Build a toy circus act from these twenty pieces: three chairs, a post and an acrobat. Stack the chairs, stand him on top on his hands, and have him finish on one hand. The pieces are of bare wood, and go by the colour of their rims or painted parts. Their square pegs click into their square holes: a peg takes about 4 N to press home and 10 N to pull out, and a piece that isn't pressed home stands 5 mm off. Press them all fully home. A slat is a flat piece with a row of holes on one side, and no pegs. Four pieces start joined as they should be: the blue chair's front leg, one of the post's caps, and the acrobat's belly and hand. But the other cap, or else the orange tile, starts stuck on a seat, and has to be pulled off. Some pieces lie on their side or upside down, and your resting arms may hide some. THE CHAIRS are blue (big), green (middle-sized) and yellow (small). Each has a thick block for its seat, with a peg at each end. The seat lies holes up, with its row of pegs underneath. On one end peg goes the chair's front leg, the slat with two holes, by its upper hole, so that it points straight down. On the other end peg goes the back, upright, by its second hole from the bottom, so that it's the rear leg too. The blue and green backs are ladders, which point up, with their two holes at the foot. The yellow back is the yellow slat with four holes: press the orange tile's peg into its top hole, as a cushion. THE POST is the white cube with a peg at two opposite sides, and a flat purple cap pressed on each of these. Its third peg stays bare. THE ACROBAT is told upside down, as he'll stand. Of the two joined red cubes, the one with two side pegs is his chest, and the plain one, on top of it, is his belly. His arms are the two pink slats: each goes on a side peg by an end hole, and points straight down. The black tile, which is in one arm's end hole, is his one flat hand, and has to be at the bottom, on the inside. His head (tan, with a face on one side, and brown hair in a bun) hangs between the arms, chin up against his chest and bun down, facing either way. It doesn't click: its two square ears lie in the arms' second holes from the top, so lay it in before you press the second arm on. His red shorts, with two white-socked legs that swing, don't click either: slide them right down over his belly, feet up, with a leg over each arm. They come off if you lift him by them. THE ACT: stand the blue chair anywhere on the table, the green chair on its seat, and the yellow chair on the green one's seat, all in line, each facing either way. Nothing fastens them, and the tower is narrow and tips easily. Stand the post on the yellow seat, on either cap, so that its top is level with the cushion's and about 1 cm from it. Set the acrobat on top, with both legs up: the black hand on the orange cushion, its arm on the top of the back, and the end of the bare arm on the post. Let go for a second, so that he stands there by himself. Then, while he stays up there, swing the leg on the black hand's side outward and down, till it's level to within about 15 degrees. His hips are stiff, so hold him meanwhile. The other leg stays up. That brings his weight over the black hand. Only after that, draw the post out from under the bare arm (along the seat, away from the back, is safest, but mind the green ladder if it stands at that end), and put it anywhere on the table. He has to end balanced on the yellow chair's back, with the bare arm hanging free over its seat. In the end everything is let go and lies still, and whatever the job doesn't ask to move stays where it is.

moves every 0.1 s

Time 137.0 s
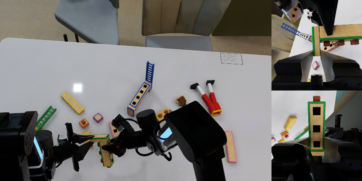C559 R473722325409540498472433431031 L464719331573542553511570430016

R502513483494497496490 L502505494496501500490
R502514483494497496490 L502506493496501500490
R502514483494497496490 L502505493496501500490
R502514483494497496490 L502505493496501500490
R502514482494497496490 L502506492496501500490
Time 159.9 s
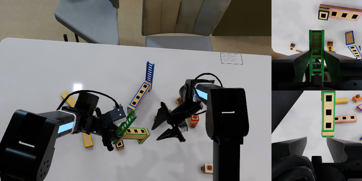C559 R520727336431562463467518593046 L487718335561578509466516593031

R525502485 L494477507504496500490
R524502485 L499460517509491501490
R524501485 L507457529513485500490
R524501485 L512464535515482498490
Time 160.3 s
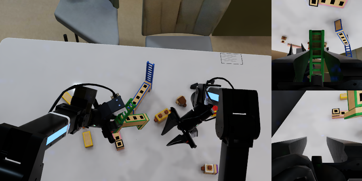C559 R529727331431562464467517593046 L487704342559577527455504589031

R521501487 L514475539516479495490
R518501488 L515480543517478492490
R512501492 L515488544517478488490
R509501494 L515496544517478485490
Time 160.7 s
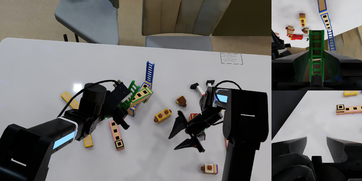C559 R534727328431562464467517593046 L493699357555563556434492574031

R505501497 L513508542516479483490
R503501498 L513513541517480480490
R502501498 L511525537515483480490
R502501498 L510534533514486481490
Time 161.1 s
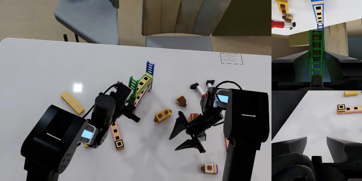C559 R535727327431562463466517593046 L497711370551541576418496557031

R502501499 L505533521510491487490
R503501499 L501528511506495493490
R502500499 L500516507504497496490
L499510505503498498490
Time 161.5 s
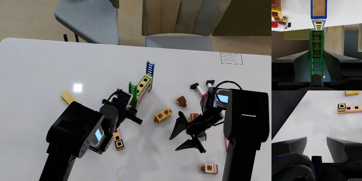C559 R535727327432563463466517592046 L499722373550533580415500553031

L498504503503498499490
L498500503502498500490
L498499503
L497499502
L497500502
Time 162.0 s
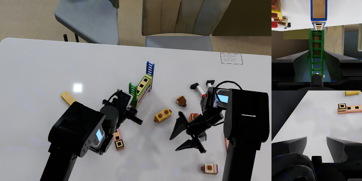C559 R535727327432563463466517592046 L499723373550532581415500553031

L497500502
L498499502
hold
hold
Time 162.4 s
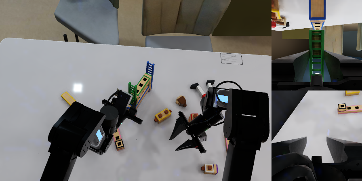C559 R535727327432563463466517592046 L498723374549531582414500551031

hold
hold
L500503500
L499506501500498499490
L499507500
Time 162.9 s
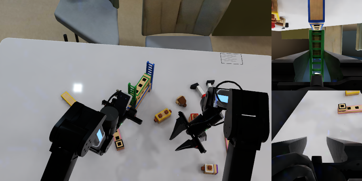C559 R535727327432563463466517592046 L498724374548531582414499550031

L500506500499498499490
L501504500499498500490
L501503500
L501502499
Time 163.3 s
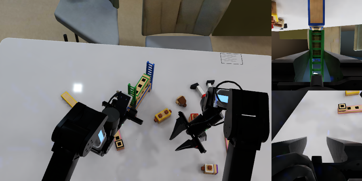C559 R535727327432563463466517592046 L498725374546531583413500548031

L500502499
hold
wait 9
L500501500
L500501500499501499490
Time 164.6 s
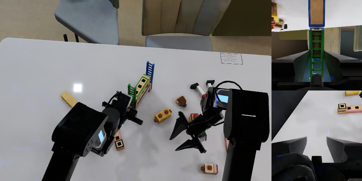C559 R535727327432563463466517592046 L498726374546532583412500548031

L500502500
L500502500
hold
hold
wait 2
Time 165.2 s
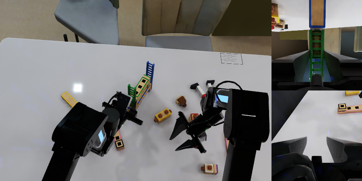C559 R535727327432563463466517592046 L498726374547532583413501549031

L500501501500500500520
L500501500500500500520
L500501500500500500516
hold
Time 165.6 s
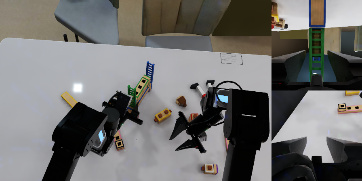C559 R535727327432563463466517592046 L498726374547531583413501549049

hold
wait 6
L495498493
L491495486
L483492482502500510500
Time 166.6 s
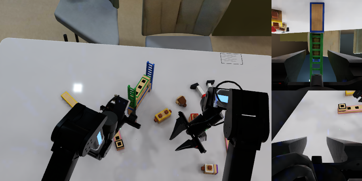C559 R535727327432563463466517592046 L495728369546535582413500549050

L476488481504501519500
L473494486504502528500
L473501491503503532500
L475505494502505534500
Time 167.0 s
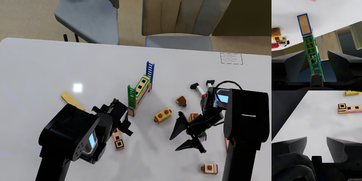C559 R535727327432563463466517592046 L486726364536547581420471552050

L476507496501506535500
L477507497500508535500
L477507497499509534500
L478507497497510533500
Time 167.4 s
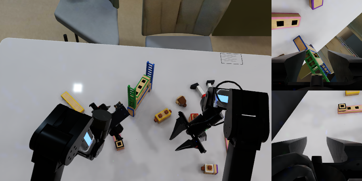C559 R535727327432563463466517592046 L479729362523559577441446559050

L478506498496511533500
L478506498495513533500
L478506497494514532500
L479506497493514531500
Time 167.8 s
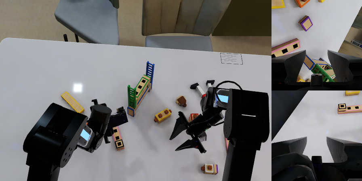C559 R535727327432563463466517592046 L470732361506573568480434572050

L479505497492515530500
L479505497491516530500
L478505496490517529500
L479505496489518528500
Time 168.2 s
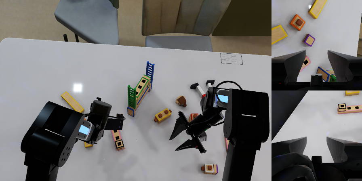C559 R535727327432563463466517592046 L463734360493580560514441580050

L479506495487518528500
L479508495486519527500
L478510493484519526500
L477511494483520525500
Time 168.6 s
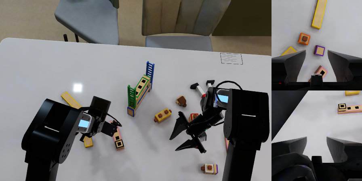C559 R535727327432563463466517592046 L455737359477585547551469580050

L477511494482520525500
L480513495484518521500
L483515495486515517500
L489515497491509510500
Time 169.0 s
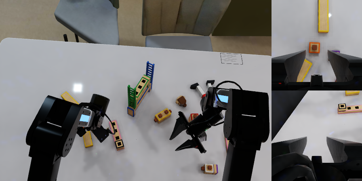C559 R535727327432563463466517592046 L449742358467586537570496571050

L493514498495504505500
L497508499498502502500
L499502499
hold
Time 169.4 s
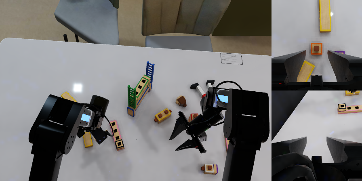C559 R535727327432563463466517592046 L448745358466587536572499569050

hold
L499500498
L499500498
hold
hold
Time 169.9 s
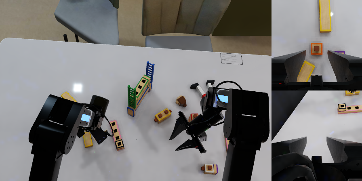C559 R535727327432563463466517592046 L448745358465586536572500569050

L498506500
L498511502
L497514503
L498511504
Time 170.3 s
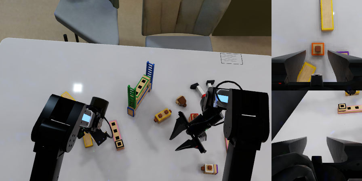C559 R535727327432563463466517592046 L447749358465587535572501569050

L499508504
L499507503
L499507503
L499508503
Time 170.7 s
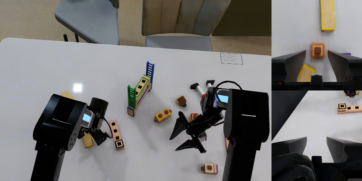C559 R535727327432563463466517592046 L446751359465587536572501569050

L499508503
L499506502
L499503501500500499460
L500501501500500499460
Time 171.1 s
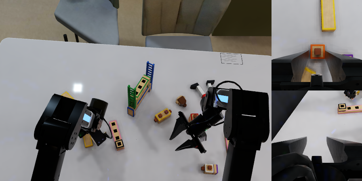C559 R535727327432563463466517592046 L446753359465587536572501569033

L501501501500500499464
L501501501500500499470
L501501501500500499470
L500501500500500499470
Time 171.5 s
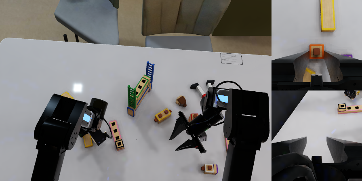C559 R535727327432563463466517592046 L446753360465587536572501569031

hold
hold
hold
hold
L500492500
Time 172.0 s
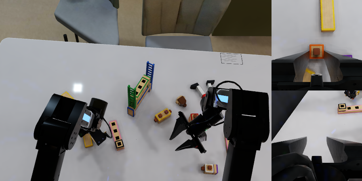C559 R535727327432563463466517592046 L446753360465587536572500569031

L500484499
L507476488493499492490
L515472478487499484490
L520480468482498477490
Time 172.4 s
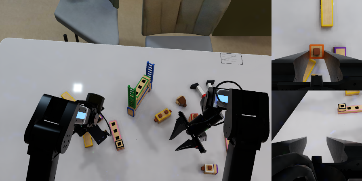C559 R535727327432563463466517592046 L449745355478594527572497570031

L522490463479497475490
L523496460478496474490
L524497461478495473490
L524496463479493473490
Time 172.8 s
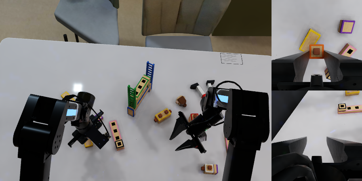C559 R535727327432563463466517592046 L457744343507600505567492574031

L524495463479492473490
L524495462479490473490
L524496461478489473490
L524496463478488473490
